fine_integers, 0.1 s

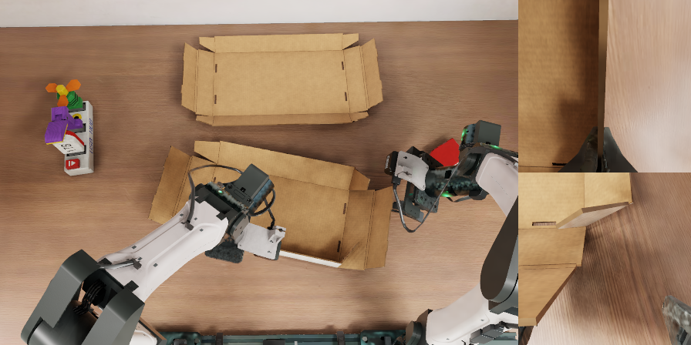R 316 -241 41, 19 59 -79, 96 -29 2, 90. L 205 95 39, 1 1 -100, -97 22 -1, 3. Camera 33 30 886, 35 1 -94, -1 -100 -1
31648,-24113,4105,-21278,-15997,-7539,9001,20453,9484,3920,-19498,24445,47,291

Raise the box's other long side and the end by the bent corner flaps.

31470,-23333,2798,-21020,-15549,-7384,8965,20280,9682,3121,-19682,24423,426,0
